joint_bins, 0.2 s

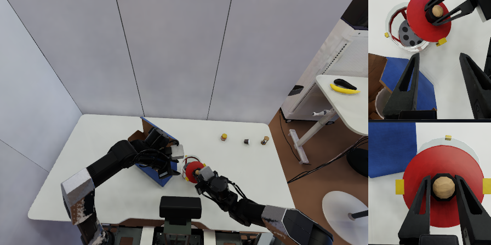R joints 54 87 -30 -35 -16 1, 254 -66 129, 74 55 -39, 62 -78 8, 28. L joints -46 104 -108 57 -18 27, 234 21 213, 14 -63 -76, -98 -20 -1, 47. Camera -45 -3 853, 62 1 -78, 5 -100 3

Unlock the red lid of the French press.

121 126 104 166 140 124 0 128 128 128 128 128 128 127
